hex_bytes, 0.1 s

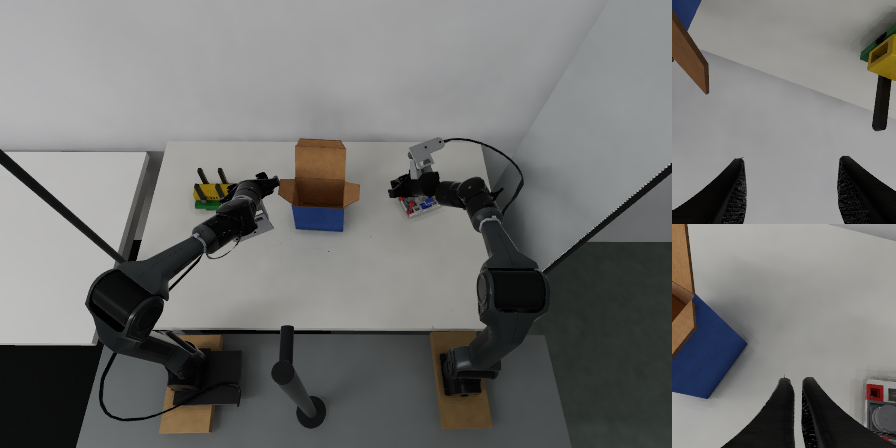R 157 853 582, -48 72 50, 83 20 51, 9. L -202 819 565, -7 60 80, -93 26 -27, 52. Camera 1014, 0 88 48, 100 0 0

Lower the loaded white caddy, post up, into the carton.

7C58A37F679F8027FFA8A7E182380A7F380076B094
